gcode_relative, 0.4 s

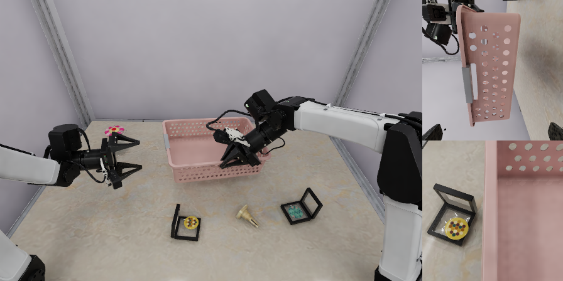R 295 -32 182, -18 76 -62, 96 26 3, 10. L 331 223 174, 26 -96 -10, -2 10 -99, 96. Camera -170 11 650, 77 -1 -64, 0 -100 2

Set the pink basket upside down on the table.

T1 G91 G1 X-0.2 Y0.4 Z-0.6 A0.0 B0.0 C0.0 S0.0
T2 G91 G1 X18.5 Y-39.6 Z-1.6 A0.3 B-1.2 C1.1 S96.0
